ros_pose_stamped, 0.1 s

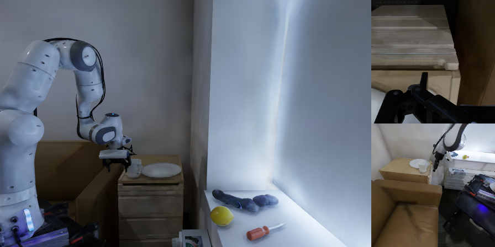R 518 192 116, 19 17 -97, -65 76 1, 89. Camera -204 -845 563, 78 61 -14, 61 -79 1
pose: {position: {x: 0.5182, y: 0.1921, z: 0.1164}, orientation: {x: -0.344, y: 0.930, z: 0.048, w: 0.117}}
gripper: {position: 0.0894}

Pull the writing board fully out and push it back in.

pose: {position: {x: 0.5033, y: 0.1770, z: 0.1160}, orientation: {x: -0.353, y: 0.928, z: 0.043, w: 0.112}}
gripper: {position: 0.0891}
